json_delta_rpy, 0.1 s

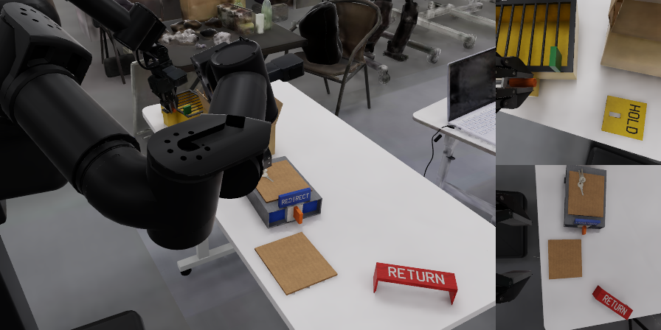R 360 -201 283, 27 0 -96, 0 -100 0, 61. L 372 479 73, 16 5 -99, -94 -28 -17, 12. Camera 39 -869 761, 34 75 -56, 91 -42 0

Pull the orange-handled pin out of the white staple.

{"right": {"grip": 0.56}, "left": {"position": {"x": 0.9, "y": -3.4, "z": -0.1}, "grip": 0.05}}
